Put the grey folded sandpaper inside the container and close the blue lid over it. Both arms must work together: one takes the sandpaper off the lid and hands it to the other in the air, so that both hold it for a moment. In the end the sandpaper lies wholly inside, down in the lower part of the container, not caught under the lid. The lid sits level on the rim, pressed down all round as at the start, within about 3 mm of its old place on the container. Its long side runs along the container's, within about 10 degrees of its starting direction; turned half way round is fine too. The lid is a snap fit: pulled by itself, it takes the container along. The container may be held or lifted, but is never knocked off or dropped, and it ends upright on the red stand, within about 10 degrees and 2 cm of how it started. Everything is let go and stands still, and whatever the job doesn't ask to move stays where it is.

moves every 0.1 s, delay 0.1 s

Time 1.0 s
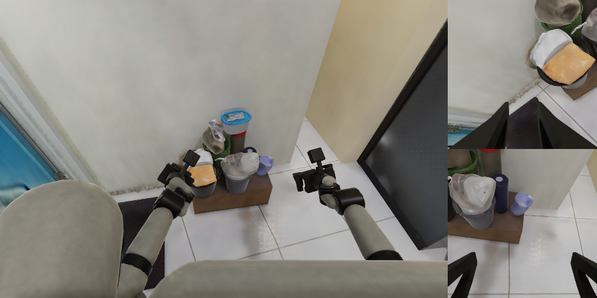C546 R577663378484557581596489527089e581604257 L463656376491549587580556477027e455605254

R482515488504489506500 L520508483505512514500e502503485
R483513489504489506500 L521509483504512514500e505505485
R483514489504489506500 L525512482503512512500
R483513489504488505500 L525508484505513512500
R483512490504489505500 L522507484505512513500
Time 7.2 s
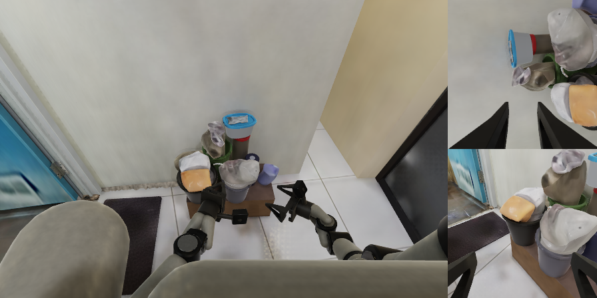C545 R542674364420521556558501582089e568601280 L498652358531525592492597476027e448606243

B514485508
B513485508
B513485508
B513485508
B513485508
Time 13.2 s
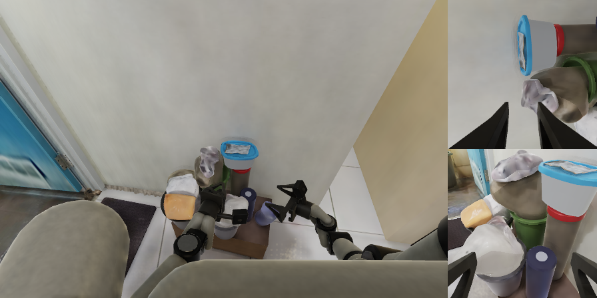C545 R549668366421521557558501581089e574595281 L505646360532525591492597476027e454600246

B513485508
B513485508
B513485508
B513484509
B513484509
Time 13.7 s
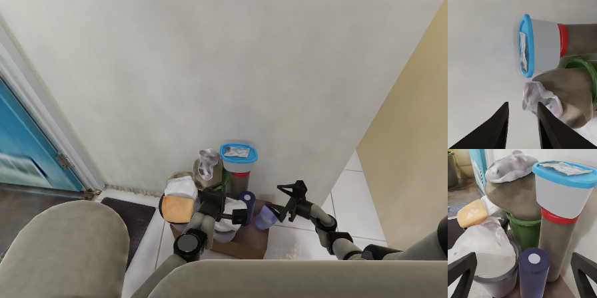C546 R547674362420521556558501582089e572602277 L502652355531525592492597476027e453607241

B513484508
B513485508
B513485508
B513485508
B512485508
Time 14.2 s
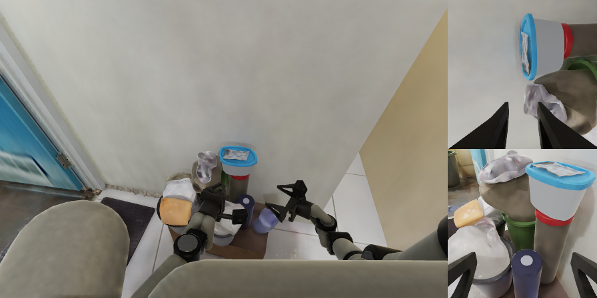C546 R541675361421521557559501581089e565602276 L496653356532525591492597476027e445607241

B512485508
B512485508
B513485509
B513485509
B513484508
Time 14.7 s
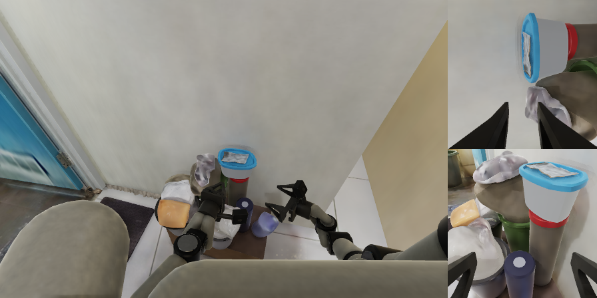C545 R545670360421521558559501581089e569597274 L501648354532525591491597476027e449602240

B513484508
B513484508
B513485508
B513485509
B513485508
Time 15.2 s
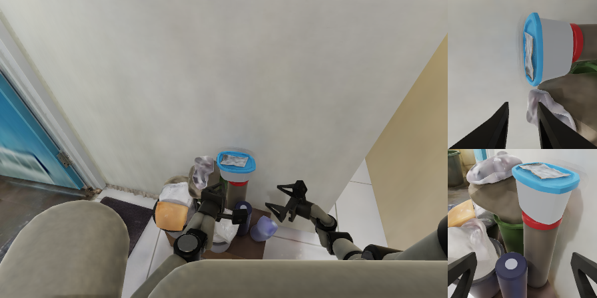C546 R544674365420521556558501582089e569601280 L499652359531525592492597476027e449606244

B512485508
B512485508
B512485508
B513485508
B513484509
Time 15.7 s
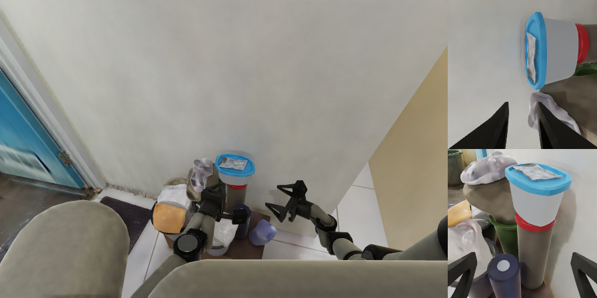C546 R543674360421521558559501581089e567602274 L499652354532525591491597476027e447606240

B513484508
B513484508
B513485508
B513485508
B513485509
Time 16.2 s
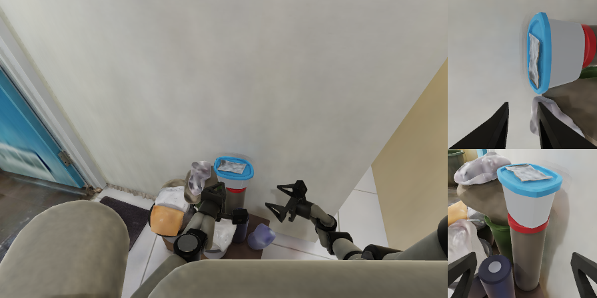C545 R544673360420521556558501582089e569601275 L500651354531525592492597476027e450605239

B509488506
B506492503
B503496501
hold
hold
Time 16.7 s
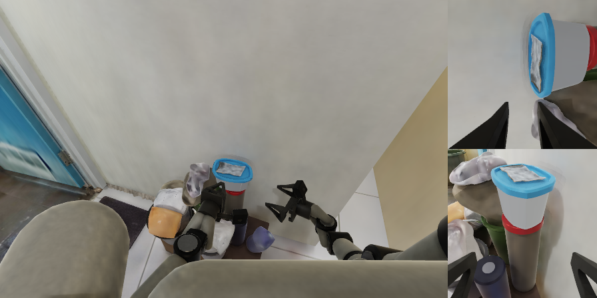C545 R546669362421521557559501581089e570597278 L501647357532525591492597476027e450602243

hold
R496503504500499501500 L500505502502500500500
R493506507500498501500 L501508505503499500500
R485509514501496501500 L503517510508497498500
R487508513501496502500 L503513509507497498500
R481510516501495502500e486520513 L504518512507496498500
R490511512501497502500e489520510 L502511509505498499500e514530498
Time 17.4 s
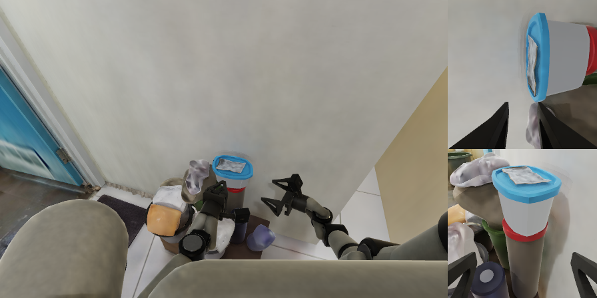C546 R538668365417519553554502584089e566599279 L500649357529517594494599484027e453607242

R487513515502497502500e487522511 L504517511507497498500e520534501
R478513516502496502500 L504518513508496497500
R473512517502495502500 L506523512508497497500
R485510512501497502500 L503514508506498498500
R488510507 L502509511504498499500e513521504
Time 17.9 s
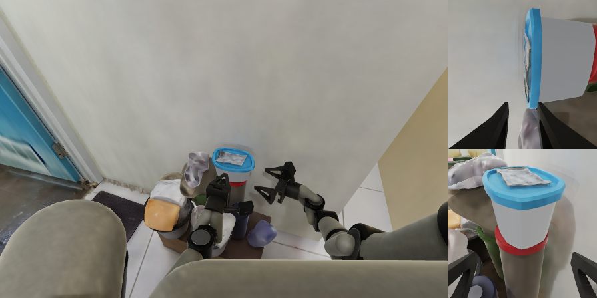C546 R531661372415515551552500585089e561596282 L502647362526506596498600494027e459609244

R488509505 L502507511503499500500e515516505
R487506506500498500500 L502507511503499499500
R488503507 L502507507
R490505506 L501506507502499499500
R491505504 L501502508
